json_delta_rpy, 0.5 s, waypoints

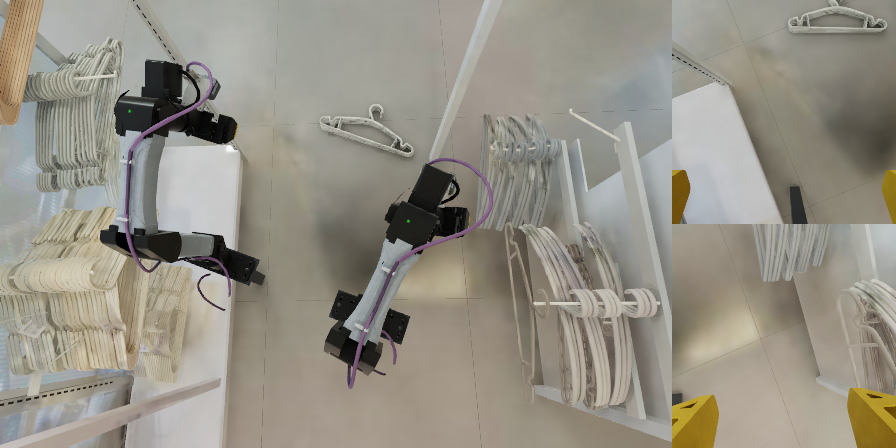R 247 -315 694, 38 -39 -84, 6 -89 44, 60. L 281 271 732, 47 -2 -88, -1 -100 2, 93. Camera -46 -226 1543, 23 15 -96, 35 -93 -6

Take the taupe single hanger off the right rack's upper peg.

{"right": {"position": {"x": -16.7, "y": -45.9, "z": -11.8}, "rotation": {"roll": -27.3, "pitch": 1.9, "yaw": 0.6}, "grip": 0.64}}
